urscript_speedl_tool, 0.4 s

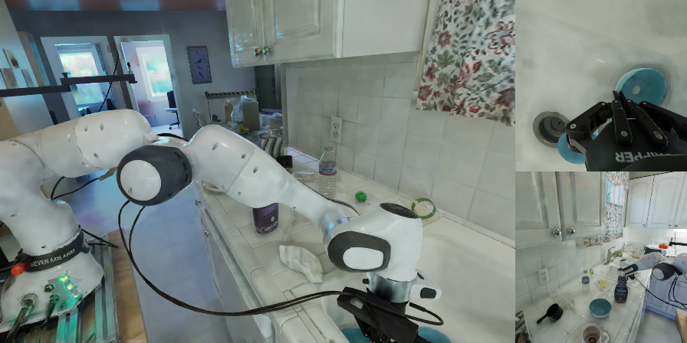R 222 613 358, -7 98 -17, -69 7 72, 5. Camera 476, -3 39 92, 100 8 0

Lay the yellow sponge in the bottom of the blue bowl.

speedl(in_tool([0.000, -0.001, 0.001, 0.01, -0.01, 0.00]), a=5)
rq_move(173)
